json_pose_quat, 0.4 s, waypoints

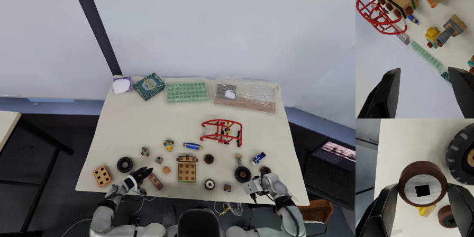R 222 -312 67, -1 1 -100, 96 27 -1, 51. L 279 216 109, 69 -63 -37, 22 66 -72, 50. Camera 71 60 1021, 48 2 -88, 4 -100 0
{"right": {"position": [0.222, -0.312, 0.067], "rotation": [0.006, -0.605, -0.796, 0.000], "gripper": 0.051}, "left": {"position": [0.279, 0.216, 0.109], "rotation": [0.387, -0.056, 0.825, -0.407], "gripper": 0.050}}

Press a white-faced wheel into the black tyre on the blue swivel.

{"right": {"position": [0.254, -0.315, 0.074], "rotation": [0.009, -0.791, -0.611, -0.006], "gripper": 0.037}, "left": {"gripper": 0.051}}
